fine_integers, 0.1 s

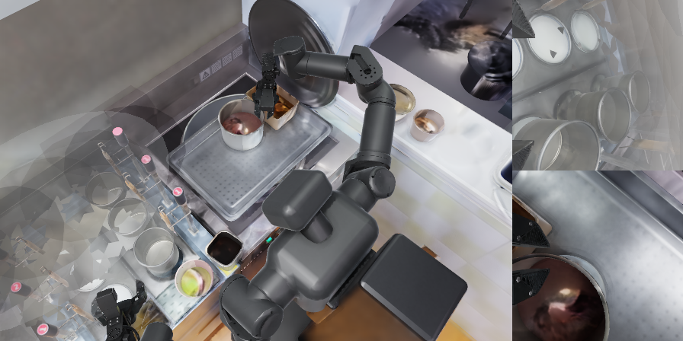R 508 -332 203, 2 5 -100, 76 65 5, 27. L 380 439 155, 77 -29 -57, -39 -92 -5, 108. Camera -102 314 1331, 35 -35 -87, -71 -71 0
50782,-33156,20348,-13008,-28504,-866,2678,37981,43916,15506,26011,-5620,13836,10800

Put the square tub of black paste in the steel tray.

50278,-33542,20790,-13012,-28381,-656,2724,37981,43916,15506,26011,-5620,13836,10800
